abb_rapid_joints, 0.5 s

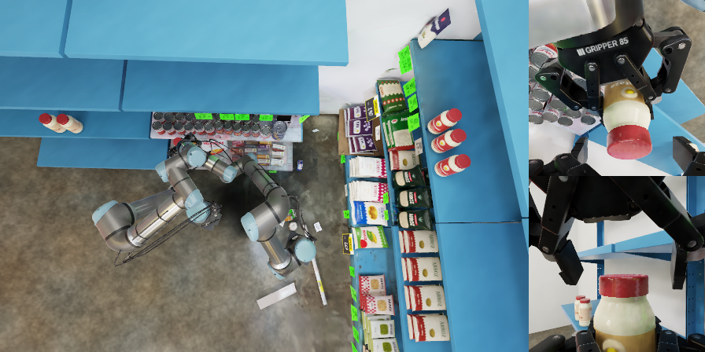R joints 143 -53 92 -218 -64 -180, 279 489 284, 19 98 0, 98 -19 -1, 52. L joints 55 -135 110 -57 -51 -103, 275 479 336, 27 59 -76, -90 43 0, 87. Camera -18 -3 1656, 21 2 -98, 33 -94 5
T_ROB_R: MoveAbsJ [143.4,-53.2,91.6,-218.4,-64.0,-179.6], vmax, fine, tool0;
T_ROB_R: g_MoveTo 51.7;
T_ROB_L: MoveAbsJ [54.7,-135.1,110.2,-56.6,-50.7,-103.0], vmax, fine, tool0;
T_ROB_L: g_MoveTo 87.1;

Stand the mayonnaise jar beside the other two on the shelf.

T_ROB_R: MoveAbsJ [143.5,-53.4,91.5,-218.3,-64.1,-179.6], vmax, fine, tool0;
T_ROB_R: g_MoveTo 11.3;
T_ROB_L: g_MoveTo 32.1;
